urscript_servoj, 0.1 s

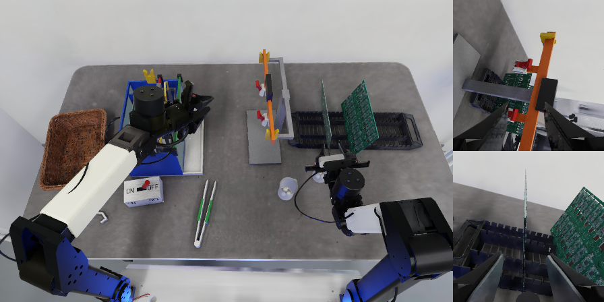R joints 7 101 25 68 10 -13, 424 -281 117, 99 -4 -16, 0 -97 24, 40. L joints -19 91 76 -7 23 -79, 443 81 286, 66 -65 -37, 27 -26 93, 31. Camera -7 5 870, 47 4 -88, 4 -100 -2
servoj([0.1170, 1.7627, 0.4295, 1.1871, 0.1768, -0.2235]) # right
rq_move(144) # right
servoj([-0.3255, 1.5903, 1.3231, -0.1154, 0.4015, -1.3863]) # left
rq_move(169) # left

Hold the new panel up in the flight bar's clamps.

servoj([0.1064, 1.8075, 0.4791, 1.1827, 0.1599, -0.2245]) # right
rq_move(145) # right
rq_move(167) # left
